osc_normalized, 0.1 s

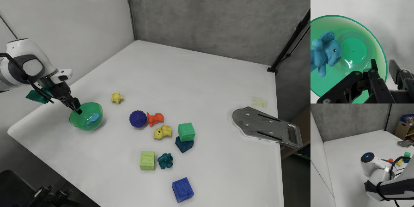R 504 308 68, -1 -23 -97, 1 97 -23, 26. Camera 294 -259 584, 60 34 -73, 45 -89 -4

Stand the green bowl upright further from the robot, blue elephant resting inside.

[0.000, 0.000, 0.000, -0.003, 0.001, -0.001, 0.45]
